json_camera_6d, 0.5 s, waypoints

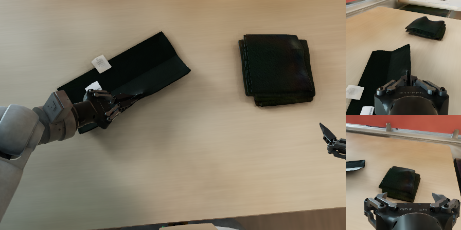R 348 0 870, -26 -58 77, 95 -32 7, 102. L -93 -39 1003, 70 -25 67, 53 81 -24, 9. Camera 1017, 0 -27 -96
{"right": {"position": [0.348, 0.000, 0.870], "rotation": [-0.200, -0.748, -0.633, 0.946, -0.316, 0.074], "gripper": 0.102}, "left": {"position": [-0.093, -0.039, 1.003], "rotation": [0.485, -0.525, -0.699, 0.529, 0.813, -0.244], "gripper": 0.009}}

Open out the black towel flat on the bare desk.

{"right": {"position": [0.348, 0.000, 0.870], "rotation": [-0.200, -0.748, -0.633, 0.946, -0.316, 0.074], "gripper": 0.102}, "left": {"position": [-0.107, -0.119, 0.912], "rotation": [0.485, -0.519, -0.704, 0.528, 0.815, -0.237], "gripper": 0.000}}
